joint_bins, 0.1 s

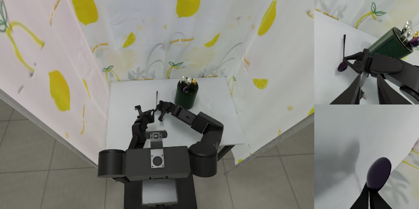R joints -43 24 63 -88 72 41 -18, 502 -21 44, 47 56 -68, 9 74 67, 1. L joints 4 -1 -31 127 24 37 -53, 384 21 199, 82 -46 -35, -18 -77 61, 23. Camera -198 -1 1287, 50 -1 -87, -5 -100 -2

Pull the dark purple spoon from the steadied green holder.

128 128 128 128 128 128 128 0 128 128 128 128 128 128 128 62
